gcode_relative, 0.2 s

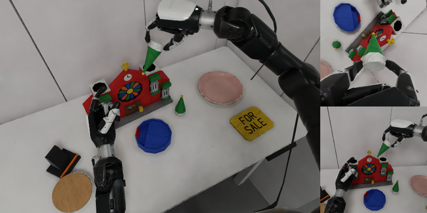R 590 -109 359, 24 32 -92, 60 69 40, 43, tips -9 117 178, -8 183 179, -9 118 108, -35 125 113, -59 129 105. L 530 79 279, 12 -62 78, 98 19 0, 61, tips 10 108 183, 10 192 180, 12 122 112, 39 125 116, 64 129 106. Camera 92 140 789, 53 -28 -80, -46 -89 0

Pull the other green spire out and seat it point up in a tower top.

T1 G91 G1 X-6.9 Y11.7 Z-11.3 A7.3 B2.0 C2.0 S22.5
T2 G91 G1 X0.0 Y2.3 Z-0.3 A-0.3 B-0.3 C0.4 S59.4
